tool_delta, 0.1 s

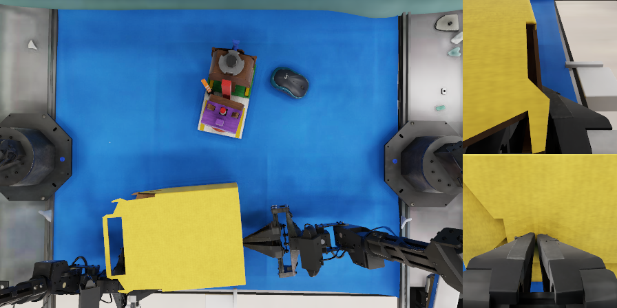R 42 665 -188, -98 16 -11, -11 1 99, 0. L -141 658 -269, 100 7 -2, -2 -1 -100, 3. Camera 722, 0 100 2, 100 0 0

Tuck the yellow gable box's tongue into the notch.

R505506523499508500501 L500499500500500500497
